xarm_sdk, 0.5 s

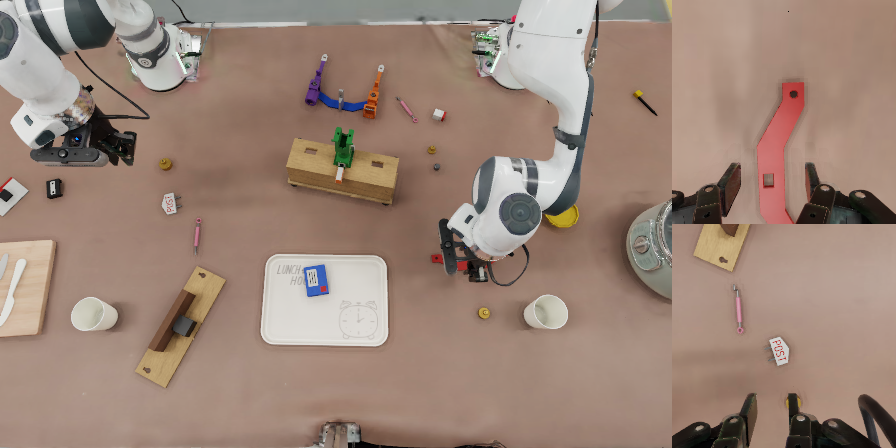R 429 -456 263, 0 0 -100, 1 -100 0, 26. L 590 320 38, -2 1 -100, -100 -10 2, 53. Camera 852 20 1050, -33 -2 -94, -1 100 -2
right.set_servo_cartesian([429.1, -456.1, 262.5, 180.0, 0.0, 0.6])
right.set_gripper_position(259)
left.set_servo_cartesian([590.1, 319.9, 38.2, 179.0, 0.9, -84.5])
left.set_gripper_position(532)

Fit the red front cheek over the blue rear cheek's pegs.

right.set_servo_cartesian([429.0, -456.0, 262.6, 180.0, 0.1, 0.6])
right.set_gripper_position(264)
left.set_servo_cartesian([594.6, 318.7, 19.6, 179.8, 0.0, -84.3])
left.set_gripper_position(533)
